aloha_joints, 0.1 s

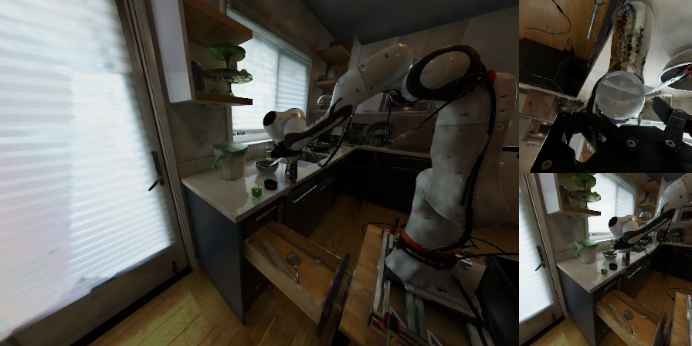R joints 11 9 -5 -110 -58 108 98, 611 -126 211, 11 -80 -58, 93 29 -22, 88. Camera 159 659 413, 63 -69 -36, -74 -68 1
[0.188, 0.149, -0.079, -1.924, -1.012, 1.888, 1.705, 1.00]

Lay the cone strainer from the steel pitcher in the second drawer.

[0.171, 0.127, -0.092, -1.979, -1.036, 1.958, 1.718, 1.00]
